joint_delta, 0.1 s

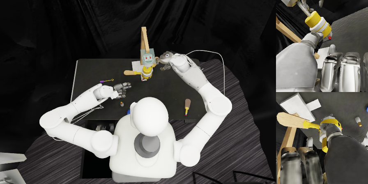R joints 112 -34 -25 76 -94 19 15, 574 -75 314, 13 11 -99, -80 -57 -17, 34, tips -43 -79 201, -39 -120 200, -17 -80 100, 3 -81 93, 21 -87 83. L joints 70 -77 2 118 41 -18 -28, 414 130 275, 40 -91 5, -5 -8 -100, 30, tips -35 83 198, -34 122 198, -13 80 100, 8 81 93, 26 87 83. Camera 1 43 1275, 35 2 -94, 9 -100 1

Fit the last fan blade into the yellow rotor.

R504494493502526495496503t500500500i500500500 L500500500500500500500502t500500500i500499500r500500500
